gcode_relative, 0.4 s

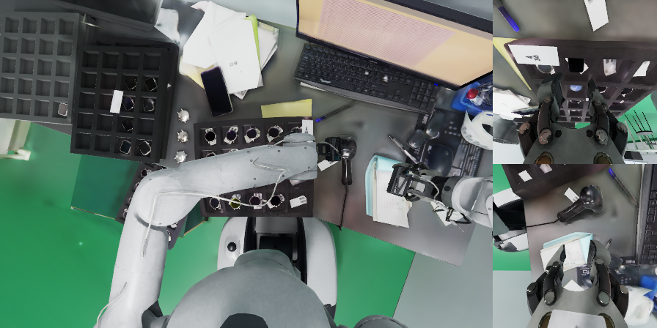R 304 -356 146, 18 55 -82, 95 -31 0, 42. L 367 -92 72, 5 0 -100, -100 -4 -5, 42. Camera 346 -75 991, -1 15 -99, -1 -99 -15

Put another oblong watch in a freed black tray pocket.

T1 G91 G1 X0.0 Y0.0 Z0.0 A0.0 B0.0 C0.0 S41.7
T2 G91 G1 X0.7 Y1.3 Z14.9 A0.0 B0.0 C0.0 S43.0
